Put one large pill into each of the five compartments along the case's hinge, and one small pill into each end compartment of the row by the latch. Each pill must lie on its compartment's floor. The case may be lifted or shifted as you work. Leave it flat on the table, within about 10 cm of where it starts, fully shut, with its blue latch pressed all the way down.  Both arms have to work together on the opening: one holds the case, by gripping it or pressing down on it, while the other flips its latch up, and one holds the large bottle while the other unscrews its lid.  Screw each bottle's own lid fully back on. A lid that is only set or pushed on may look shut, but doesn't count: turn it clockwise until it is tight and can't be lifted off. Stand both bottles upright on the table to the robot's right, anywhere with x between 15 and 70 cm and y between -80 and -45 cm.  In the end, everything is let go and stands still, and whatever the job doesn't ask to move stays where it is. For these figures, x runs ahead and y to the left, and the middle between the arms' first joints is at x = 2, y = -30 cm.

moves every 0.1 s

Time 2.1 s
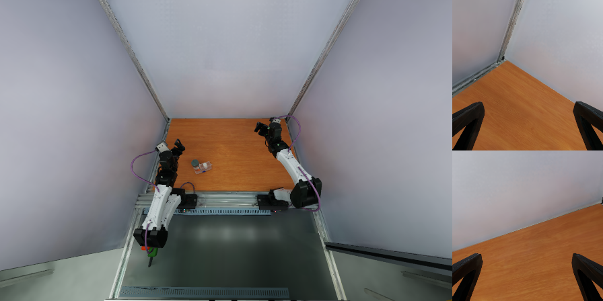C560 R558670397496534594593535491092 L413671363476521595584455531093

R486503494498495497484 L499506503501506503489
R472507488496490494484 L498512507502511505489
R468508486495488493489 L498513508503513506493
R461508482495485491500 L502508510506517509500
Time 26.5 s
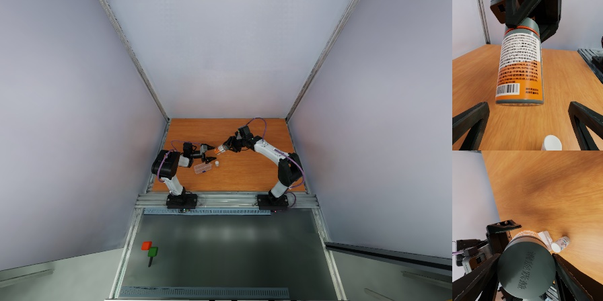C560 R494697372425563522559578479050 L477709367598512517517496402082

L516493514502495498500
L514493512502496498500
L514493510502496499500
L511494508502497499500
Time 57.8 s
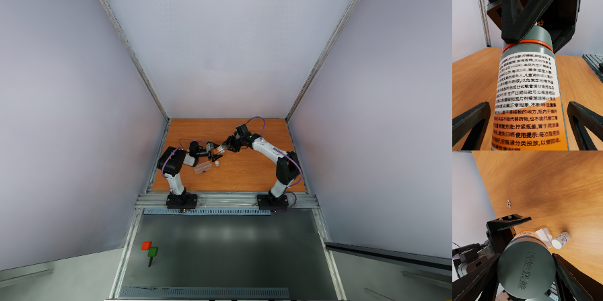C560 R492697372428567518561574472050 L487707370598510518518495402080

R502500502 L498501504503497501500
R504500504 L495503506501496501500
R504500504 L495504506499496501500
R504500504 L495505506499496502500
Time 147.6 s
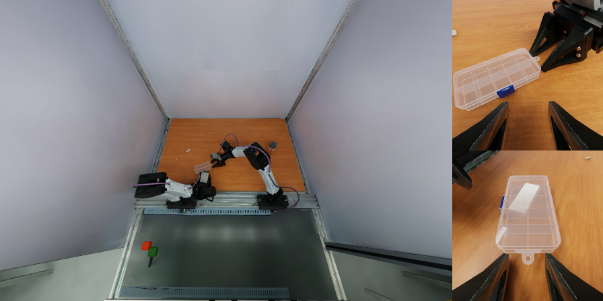C560 R467742355420551468464503593036 L461731333511549586599501487041

R500498501500499501464
R500498501500499501464
R500498500500499501481
R501498500500500500492
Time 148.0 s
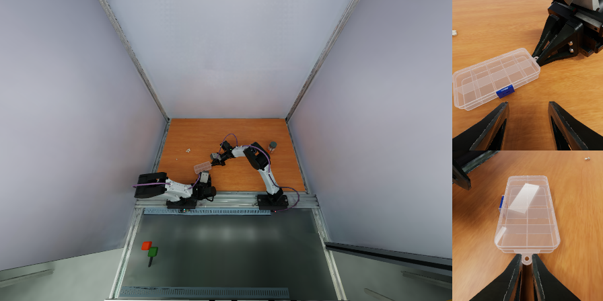C560 R467742355420551468464503593009 L461731333511549586599501487041

R501498500500500500492
R501498500500500500492
R508498496500506500492
R515498492500512500492
R522498488500518500492
R526498489500522498492
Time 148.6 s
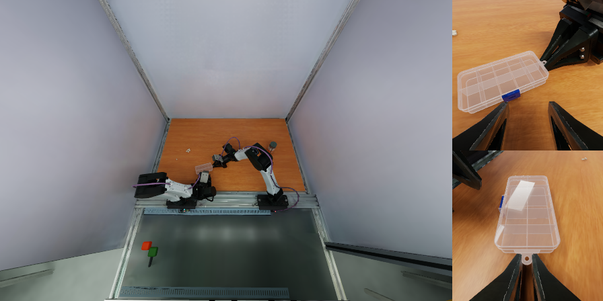C560 R471742351417548473471504596009 L461731333511549586599501487041

R524498493501524497492
R523498496502526497492
R516498500502520497492
R516498501502520498492
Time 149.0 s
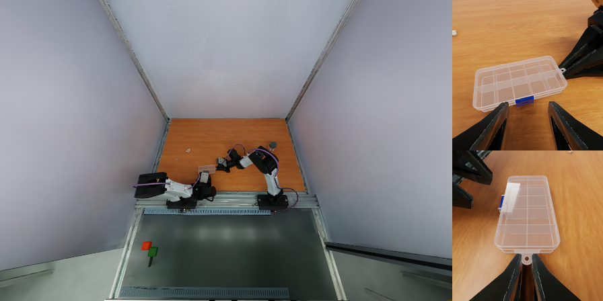C560 R476742347414549488488504599009 L461731333511549586599501487041

R515498503502519498492
R518498502502520498492
R515498503501516497492
R513498504501515497492
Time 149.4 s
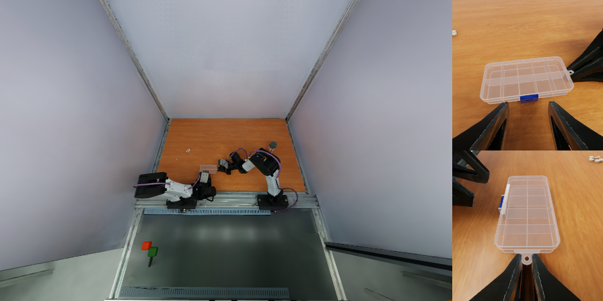C560 R479742345413549499500504600009 L461731333511549586599501487041

R512498503501514498492
R515498502501514498492
R515498501501514498492
R515498501501514497492
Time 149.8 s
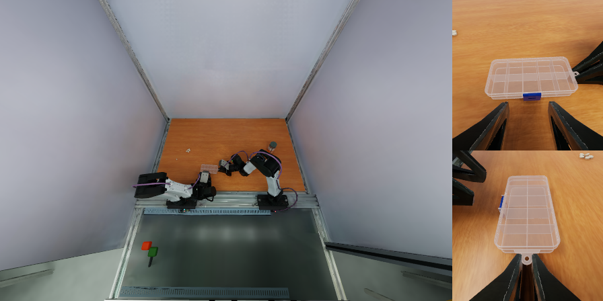C560 R481742344413549506509503600009 L461731333511549586599501487041

R513498502501513497492
R512498503501510498492
R510498505501508498492
R509498505501506498492
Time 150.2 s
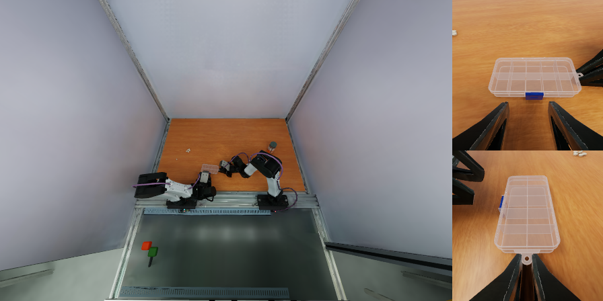C560 R482742344414550510514504599009 L461731333511549586599501487041

R509498505502506498492
R509498504502505498492
R508498504502505498492
R508498504501505498492
R508498504501505498492
R508498504501505498492
R508498504502505498492
R508498504502505498492
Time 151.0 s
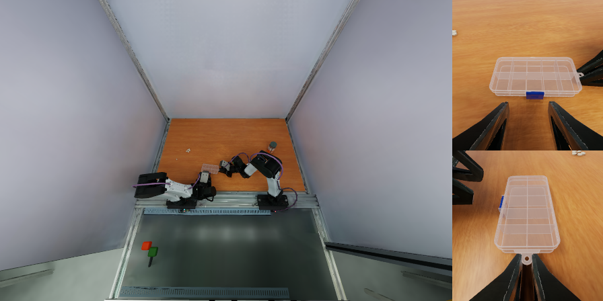C560 R482742344414550511515504599009 L461731333511549586599501487041

R507498504502504498492
R506498504501504499492
R506498503501503499492
R505498503501503499492
R505498503501503499492
R505498503501503499492
R505498503501503499492
R506498503501503499492
R506498503502503499492
R505498503501503499492
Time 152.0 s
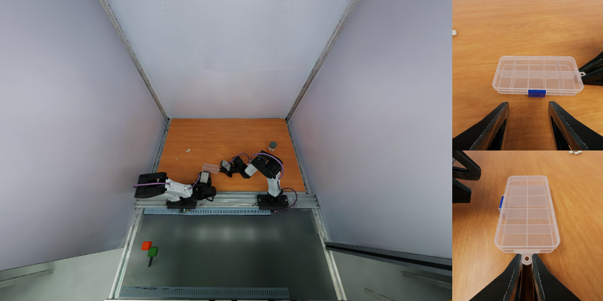C560 R483742344415550513516503599009 L461731333511549586599501487041

R504498503501502499492
R503498503
R503498503
R503498503
R504498503
R503498503
R503499503
R503499503
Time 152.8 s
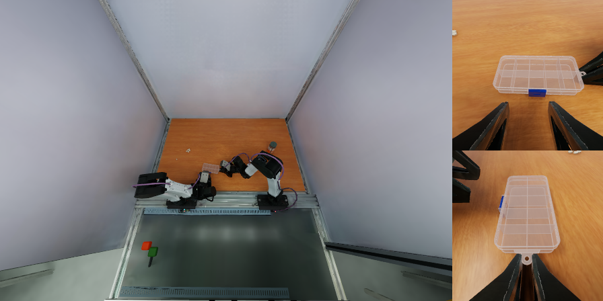C560 R483742344415551513517503598009 L461731333511549586599501487041

R503499503
R503498503
R503499502
R503499502
R503499502
R503498503
R503499503
R502498502
R502499502
R502499501
R502498502
R502499501
R502499502
R502498501
R502499501
R501499501
R501499502
R501498502
R502499502
R502499502
R502498502
R501499502
R501498501
R501498501
R501498502
R502498502
R501499501 L503505503
R499500500 L505509506500502499500
L507514509
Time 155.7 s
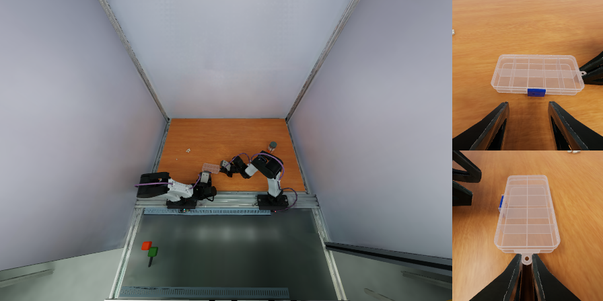C560 R483742344415551513517503598009 L461733334511549587599502487041

L509515510500503500500
L515513510499504498500
L517511509499505497500
L514506507499505496500
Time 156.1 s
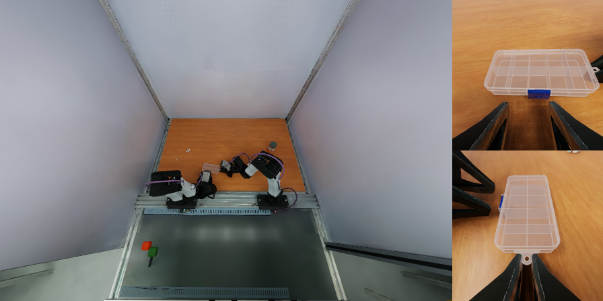C560 R483742344415551514517503598009 L462737337510549587599504486041

L513505506499504496500
L512505506499504497500
L509506505499503498500
L507506506499503499500
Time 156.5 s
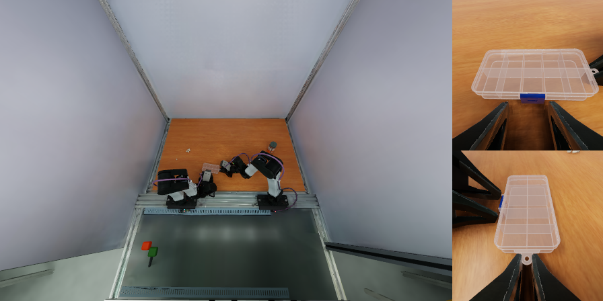C560 R483742344415551514518503598009 L463739338512548587599503485041

L507504506499503498500
L507503508499502498500
L507502508499502498500
L507501506499502499500
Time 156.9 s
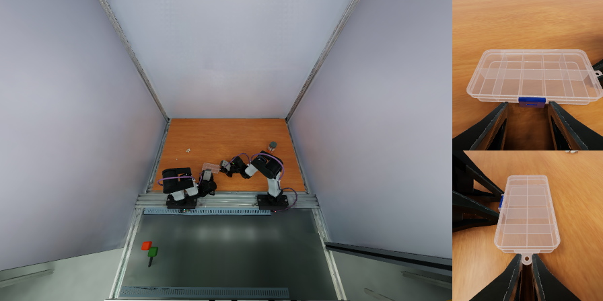C560 R483742345415551515519502598009 L464740341513548587599502485041

L506500504499503499500
L506499502499503499500
L506500502499502498500
L505500501
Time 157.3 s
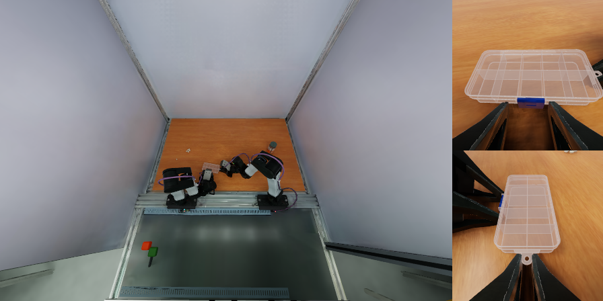C560 R483742345416551515519502598009 L464740341513548587599503484041

L505500501
L505500501
L505500501
L505500501
L505500501
L504500502
L503499502
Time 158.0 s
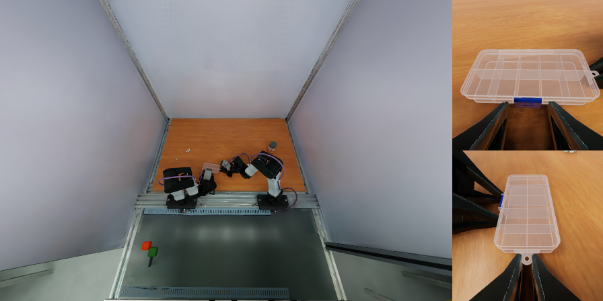C560 R483742345416551515519502598009 L465740341514549586599501483041

L502499502
L502499501
L502499501
L502499501
L502499501
L502499501
L502499501
L502499501
L502499501
L502499501
hold
L501499501500500500495
L501499500500500500495
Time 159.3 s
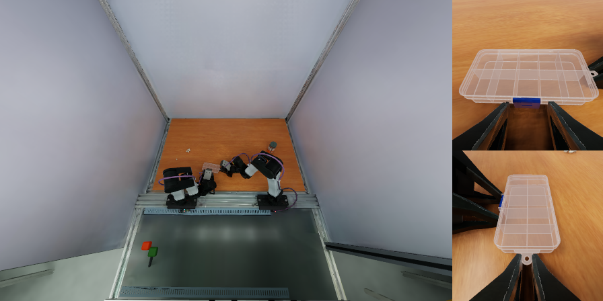C560 R483742345416551516520502598009 L465740341515549586598500482038

L501499500500500500490
L500499501500500501490
L499499501500499501490
L500499501500499500490
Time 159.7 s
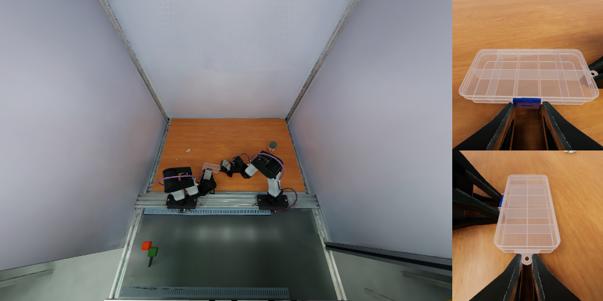C560 R484742345416551516519502598009 L465740341515549586598501482026

L500499500500500500490
L502499500500500500490
L502499500500500500490
L502499500500500500495
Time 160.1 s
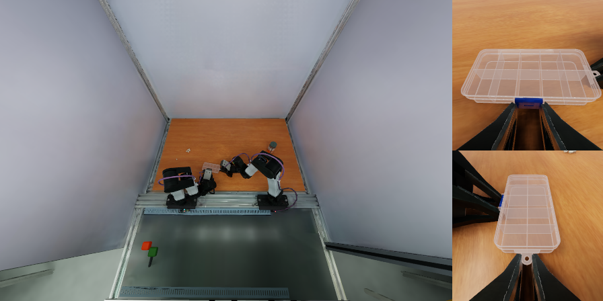C560 R484742345416551516519502598009 L465740341515549586598501483023

L502499500500500500495
L502499500500500500495
L502499500500500500505
hold
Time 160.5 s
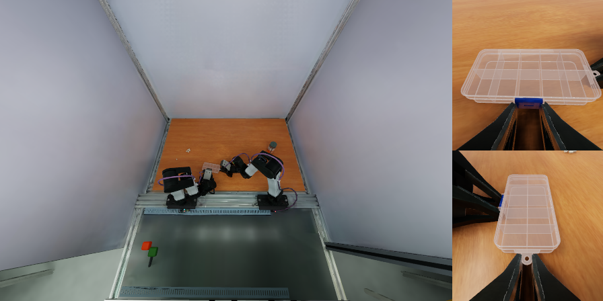C560 R484742345416551516519502598009 L465740341515549586598501483023

hold
hold
hold
hold
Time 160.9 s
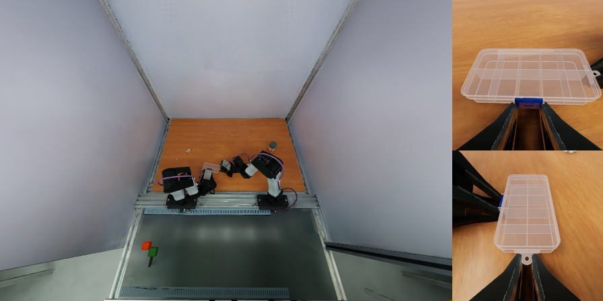C560 R484742345416551516519502598009 L465740341514550586598501483023

hold
L501499498493500501500
L501500496485500502500
L500500494478500503500
L499503493473500504500
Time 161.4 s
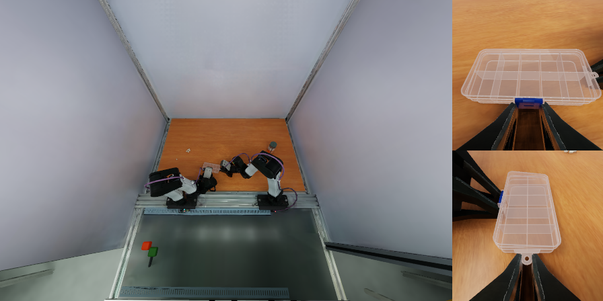C560 R484742345416551515519502598009 L465738341513559579598502483023

L499507491471500504500
L498509490470500504500
L498508490470500504500
L499506490470500504500
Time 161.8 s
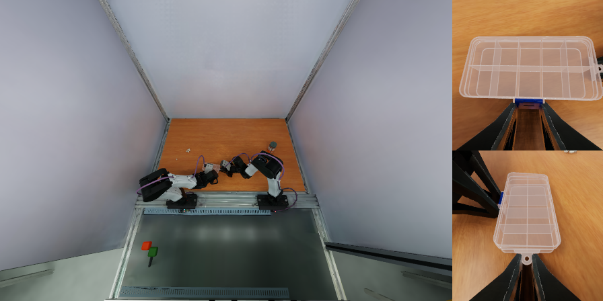C560 R484742345416551515519502598009 L465738340509580560598503482023

L499505491470500503500
L499505491471500503500
L499506491471500503500
L499506491471500504500
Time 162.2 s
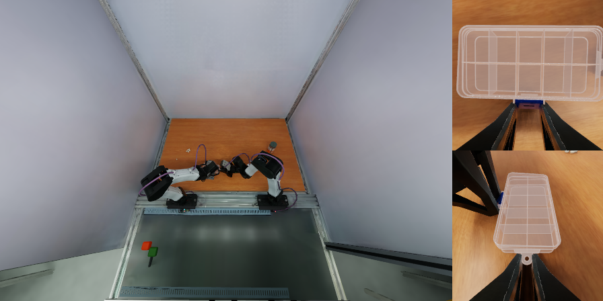C560 R483742345415551515519502598009 L464738339504593536598502483023

L500505492471500504500
L500504493471500503500
L500503494472500503500
L501502494472500503500
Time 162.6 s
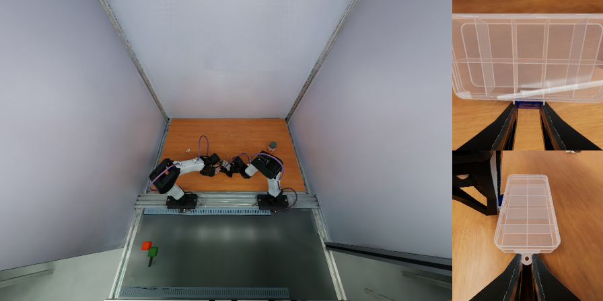C560 R483742345415551515518502598009 L464737338499600508598503482023

L501502494472499503500
L501501495472499503500
L501501495473499502500
R501500502 L501500496473499502500
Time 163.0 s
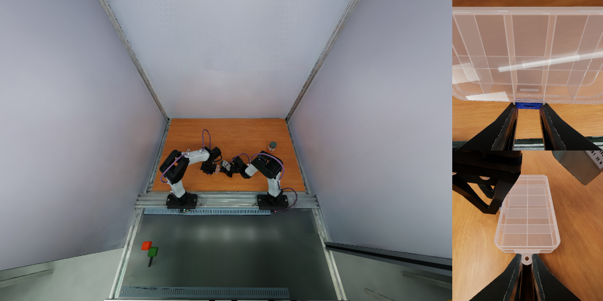C560 R483742344415551514518503598009 L464737337493598480598503482023

R501500502 L501500496473499502500
R501500502 L501500496473499503500
R501500502 L501501496481499501500
R501500502 L501502497489498500500
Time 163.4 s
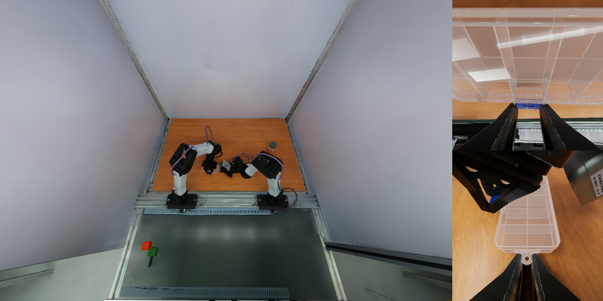C560 R483742344415551514518503598009 L464736337489591459598503481023

R501500502 L501503497495498499500
R501500502 L502503497496498498500
R501500502 L502498499499498498500
R501500502 L502494500501498498500
L503489502503498497500
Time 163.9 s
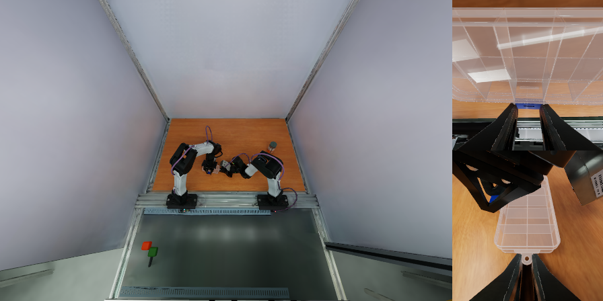C560 R483742344415551514518503598009 L464735337489590458598503481023

L503485503504498497500
L503482506506498497500
L503481507507498497500
L504483509507498497500
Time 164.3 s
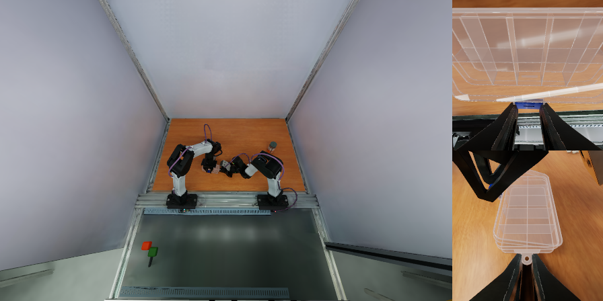C560 R483742344415551514518503598009 L464730339491592463598502481023

L504484510507498498500
L504486511507498498500
L504488512507499498500
L504489513507499498500
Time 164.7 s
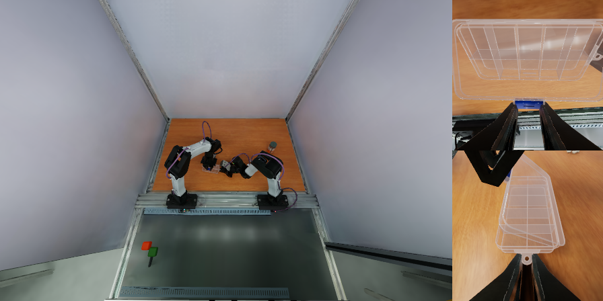C560 R483742344415551514518503598009 L465726342492595469598502481023

L504490514507499498500
L504491515508498498500
L504492516508498498500
L504495512506499498500
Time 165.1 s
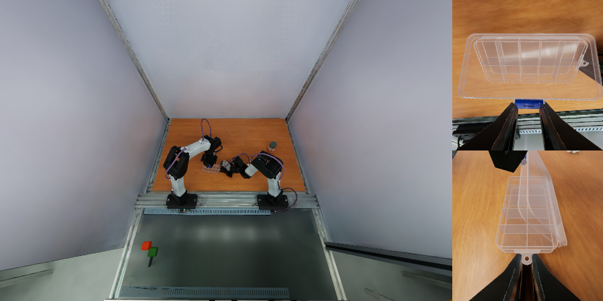C560 R483742344415551514518503598009 L465723345493596474598502481023

L503498508504499498500
L502500503502499499520
L501501501501498499520
L501501500500498499515
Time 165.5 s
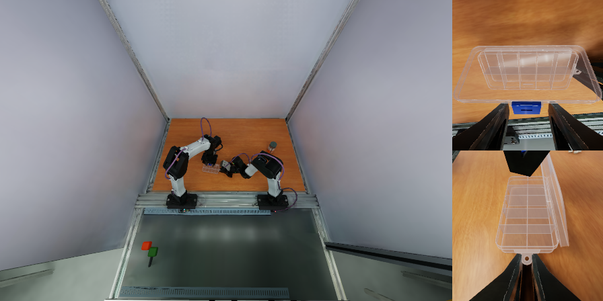C560 R483742344415551513517503598009 L467723348495598478598501482042

R501500503 L500501498
R501500503 L499500497
R500500502 L499500496
R500500502 L498500496
R500500502 L498501496
R501500503 L498504493506499499500
